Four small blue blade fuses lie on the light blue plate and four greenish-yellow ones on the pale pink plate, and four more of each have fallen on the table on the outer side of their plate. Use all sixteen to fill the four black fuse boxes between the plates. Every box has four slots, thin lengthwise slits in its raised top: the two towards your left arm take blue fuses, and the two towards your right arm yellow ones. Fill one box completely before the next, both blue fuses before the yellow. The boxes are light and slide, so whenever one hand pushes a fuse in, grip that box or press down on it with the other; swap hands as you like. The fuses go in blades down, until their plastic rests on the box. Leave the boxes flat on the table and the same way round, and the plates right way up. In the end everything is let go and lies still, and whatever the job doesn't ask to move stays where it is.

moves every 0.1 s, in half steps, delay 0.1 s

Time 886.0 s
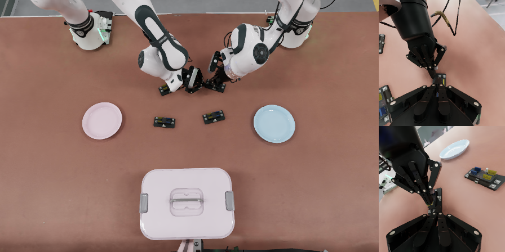C570 R518757396576565505469542415000e418620434 L522752399457587524534491594003e603603432

R500504502 L498516498
R500504502 L498516498
R500504502 L498516498
R500504502 L498516498
R500504502 L498516498
R500504502 L498516498
R500504502 L498516498
R500504502 L500502500
R500504502 L500488502
R500504502 L500484500
R500504502 L500480500
R500504502 L500476500
R500504502 L498472498
R500504502 L500474498
R500504502 L500476498
R500504502 L502480500
R500504502 L502482500
R500504502 L502482500
R500504502 L502482500
R500504502 L502482500
R500504502 L502484502
R500504502 L504484501
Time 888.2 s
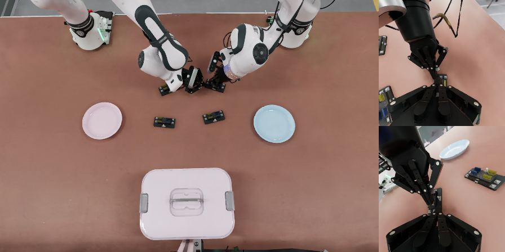C570 R518757396576565505469542415000e418620434 L521751399457587523534492594003e603603432

R500504502 L505486503
R500504502 L505486503
R500504502 L507488503
R500504502 L507488503
R500504502 L507488503
R500504502 L505488505
R500504502 L505490505
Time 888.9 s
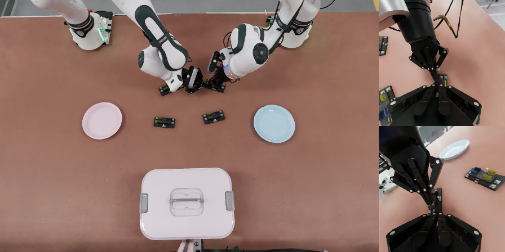C570 R518757396576565505469542415000e418620434 L521750398457587523534491594003e603603432

R500504502 L505490503
R500504502 L507492503
R500504502 L507494503
R500504502 L507494503
R500504502 L507494505
R500504502 L507494505
R500504502 L507494505
R500504502 L507494505
R500504502 L507494503
R500504502 L507494503
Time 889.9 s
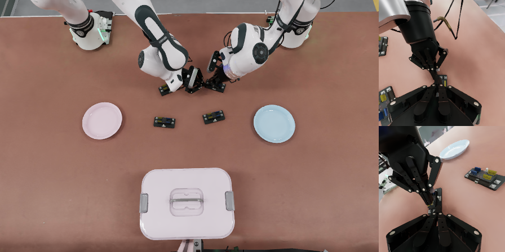C570 R518757396576565505469542415000e418620434 L521750398457587524534491594003e603602433

R500504502 L507496503
R500504502 L507498503
R500504502 L507500505
R500504502 L507500505
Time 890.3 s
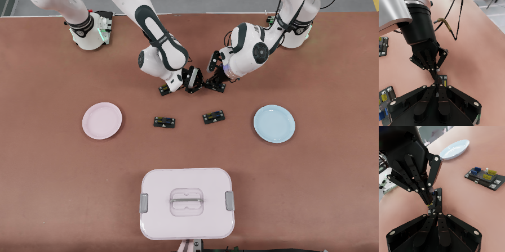C570 R518757396576565505469542415000e418620434 L521749398457587524534491594003e603602433

R500504502 L507500503
R500504502 L505500503
R500504502 L505500503
R500504502 L505500503
R500504502 L503500503
R500504502
R500504502
R500504502
R500504502
R500504502
R500504502
R500504502
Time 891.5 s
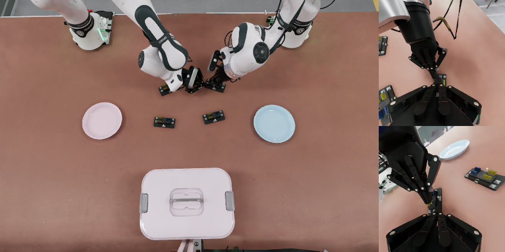C570 R518757396576565505469542415000e418620434 L522749399458587524534491594003e604602434

R500504502
R500504502
R500504502
R500504502
R500504502
R500504502
R500504502
R500504502
R500504502
R500504502
R500504502
R500504502
R500504502
R500504502
R500504502
R500504500 L502502498
L502506498
L502508498
L502510498
L502512498
L502512498
L501514496
L501514496
L499516496
L499516494
L499516494
L499518494
L499518494
L499520494
L498520492
L496520493
L496520493
L496520493
L496520491
L493520489
L492518490
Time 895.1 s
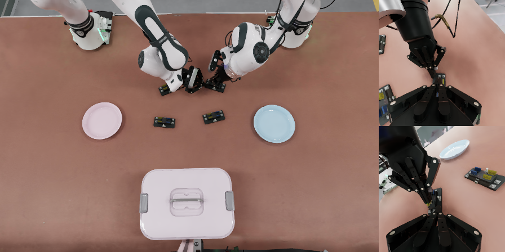C570 R518757396576565505469542415000e418620434 L523750399459588524533490594003e603602433

L489514488
L490512490
L492510494
L493512495
L495512497
L493516495
L492518494
L492518494
